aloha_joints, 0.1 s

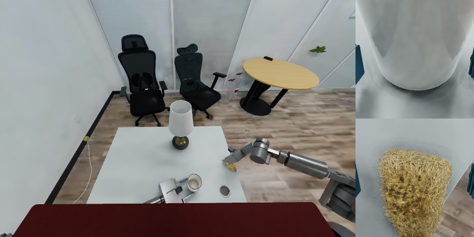R joints 137 -52 12 90 51 -64 -156, 359 -342 58, 18 11 -98, 51 -86 0, 74. L joints -68 -93 145 -66 19 -12 4, 201 -63 28, 40 -85 -35, -91 -43 0, 74. Torso joints 263. Base. Camera 54 -5 799, 67 0 -75, -1 -100 -1
[-1.192, -1.626, 2.536, -1.148, 0.327, -0.207, 0.068, 1.00, 2.394, -0.903, 0.211, 1.577, 0.896, -1.115, -2.728, 1.00, 0.263, 0.000, 0.000, 0.000]

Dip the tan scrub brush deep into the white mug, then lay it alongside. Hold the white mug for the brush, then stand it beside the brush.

[-1.196, -1.635, 2.535, -1.136, 0.327, -0.208, 0.070, 1.00, 2.394, -0.903, 0.209, 1.568, 0.896, -1.107, -2.729, 1.00, 0.263, 0.000, 0.000, 0.000]
